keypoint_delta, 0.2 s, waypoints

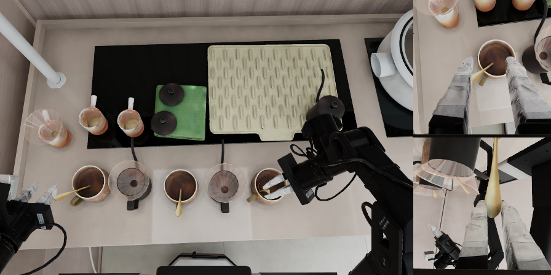R 157 716 95, -67 69 -26, 46 12 -88, 17. L -323 630 85, 6 67 74, 100 0 -9, 33. Camera 853, 1 95 30, 100 -1 0

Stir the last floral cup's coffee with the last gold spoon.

R512499491507502487492498516 L500500500505500500496500500
